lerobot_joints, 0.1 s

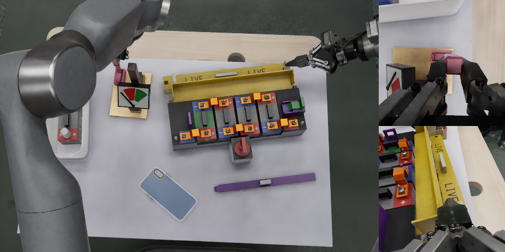R joints -164 -57 87 28 86 30 -84, 586 -190 103, -6 85 -52, 100 7 -1, 0. L joints 125 84 -51 -70 124 -25 -56, 578 248 132, 1 31 -95, 100 -5 0, 16. Camera 108 43 1230, 26 1 -97, 4 -100 0
{"right_j1.pos": -163.6, "right_j2.pos": -57.0, "right_j3.pos": 87.3, "right_j4.pos": 28.0, "right_j5.pos": 86.4, "right_j6.pos": 30.5, "right_j7.pos": -84.1, "right_grip.pos": 0, "left_j1.pos": 125.1, "left_j2.pos": 83.8, "left_j3.pos": -50.9, "left_j4.pos": -69.7, "left_j5.pos": 123.9, "left_j6.pos": -25.1, "left_j7.pos": -55.6, "left_grip.pos": 18}

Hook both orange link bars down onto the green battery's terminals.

{"right_j1.pos": -163.6, "right_j2.pos": -57.0, "right_j3.pos": 87.3, "right_j4.pos": 28.0, "right_j5.pos": 86.4, "right_j6.pos": 30.5, "right_j7.pos": -84.1, "right_grip.pos": 0, "left_j1.pos": 125.6, "left_j2.pos": 83.8, "left_j3.pos": -51.0, "left_j4.pos": -69.6, "left_j5.pos": 123.9, "left_j6.pos": -25.1, "left_j7.pos": -55.4, "left_grip.pos": 0}
